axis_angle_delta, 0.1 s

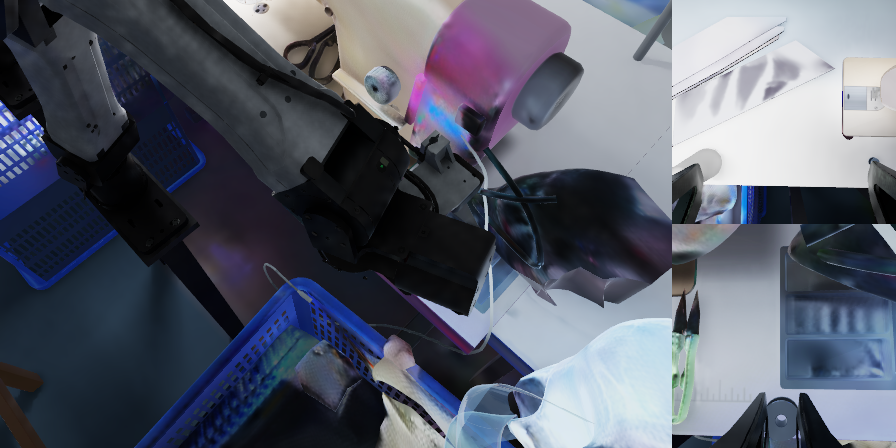R 190 -479 49, 52 3 -86, 0 -100 -4, 19. L 274 211 297, 45 1 -89, 4 -100 0, 98. Camera -27 -598 559, 30 33 -89, 71 -70 -2

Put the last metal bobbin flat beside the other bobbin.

right position: -0.4 3.2 2.3; rotation: -0.48 0.41 0.78 4.2; gripper: 1.5
